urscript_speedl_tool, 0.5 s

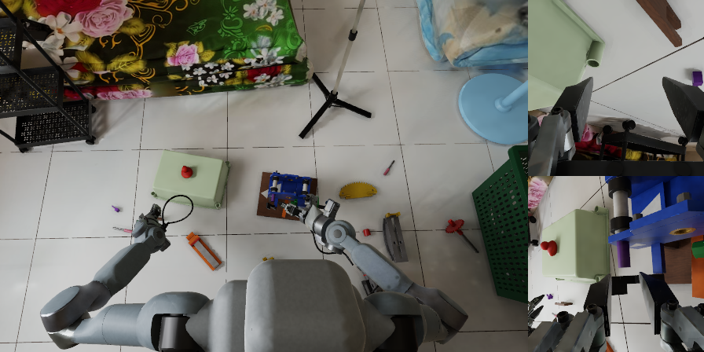R 73 1315 333, -61 62 49, 68 73 -9, 26. L -471 1414 334, -32 78 54, -76 13 -64, 58. Camera 1515, 0 95 32, 100 0 0

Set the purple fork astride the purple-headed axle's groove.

speedl(in_tool([0.000, 0.000, 0.000, 0.00, 0.00, 0.00]), a=5) # right
rq_move(188) # right
speedl(in_tool([-0.082, 0.183, 0.105, -0.42, -0.23, -0.12]), a=5) # left
rq_move(108) # left
